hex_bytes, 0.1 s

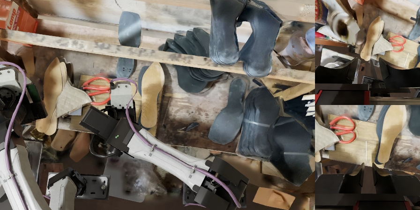R -102 872 168, -2 81 59, 100 -1 5, 26. L -379 805 193, -15 75 64, 98 1 22, 71. Camera 983, 0 97 24, 100 0 0

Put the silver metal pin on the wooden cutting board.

8017F9808801808801B468008008008008008002BC
